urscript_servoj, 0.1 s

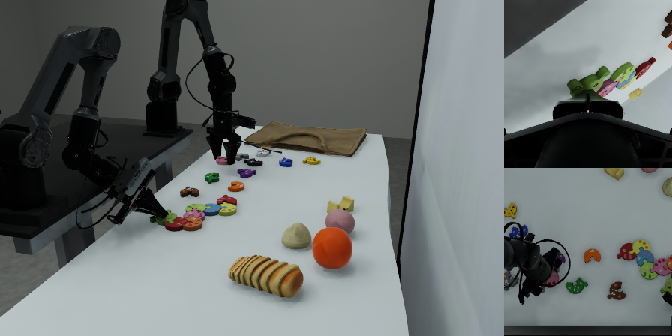R joints 77 134 -14 54 -66 69, 185 -121 23, 76 22 -62, 21 80 55, 0. L joints -18 105 -32 2 22 -75, 216 234 44, 0 1 -100, -83 56 0, 61. Camera 627 -930 459, -25 91 -34, 96 27 0
servoj([1.3504, 2.3325, -0.2433, 0.9341, -1.1507, 1.2091]) # right
rq_move(255) # right
servoj([-0.3097, 1.8362, -0.5619, 0.0353, 0.3835, -1.3121]) # left
rq_move(99) # left

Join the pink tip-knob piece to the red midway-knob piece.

servoj([1.3464, 2.3191, -0.2491, 0.9335, -1.1095, 1.1909]) # right
servoj([-0.4664, 1.9042, -0.7201, 0.0316, 0.4769, -0.9046]) # left
rq_move(203) # left
